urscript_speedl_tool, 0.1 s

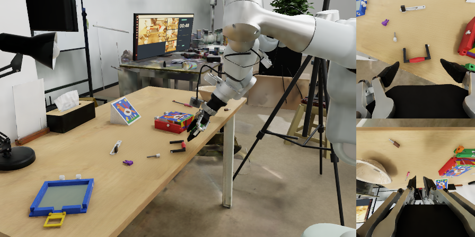R 212 343 1420, -60 77 21, -40 -7 -91, 21. L 35 442 1041, -61 79 -3, 1 4 100, 97. Camera 484, 0 33 94, 100 0 0

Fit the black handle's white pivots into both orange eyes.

speedl(in_tool([0.000, 0.000, 0.000, 0.00, 0.00, 0.00]), a=5) # right
rq_move(198) # right
speedl(in_tool([0.005, -0.010, 0.015, 0.00, 0.13, -0.34]), a=5) # left
rq_move(0) # left
